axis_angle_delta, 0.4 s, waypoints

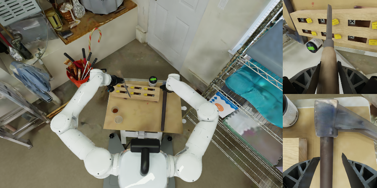R 579 -198 100, 27 -2 -96, -9 -100 0, 43. L 568 160 232, 39 -54 -75, 22 84 -49, 29. Camera -31 25 1220, 45 -1 -89, 3 -100 2

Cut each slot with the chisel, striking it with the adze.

right position: -4.2 -3.9 6.1; rotation: -0.38 -0.32 0.87 1.1; gripper: 4.3
left position: -4.1 -2.8 -1.4; rotation: -0.21 0.72 0.67 31.8; gripper: 0.0
